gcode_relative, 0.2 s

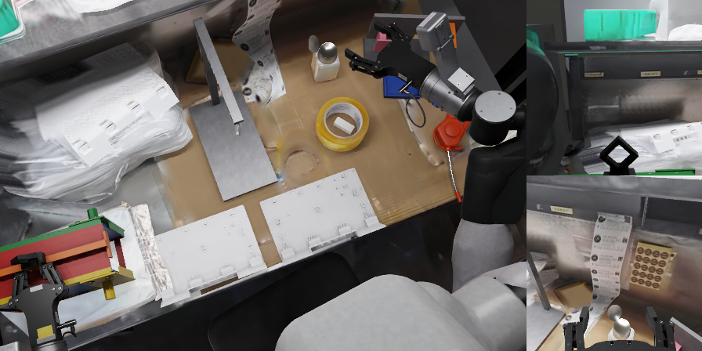R 465 -323 252, 92 25 -29, 26 -97 -2, 70. L 409 364 200, 98 -21 -5, -21 -98 0, 22. Camera 135 75 1077, 24 -13 -96, -49 -87 0

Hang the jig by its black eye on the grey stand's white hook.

T2 G91 G1 X0.1 Y-0.2 Z9.2 A0.0 B0.1 C-0.1 S0.0
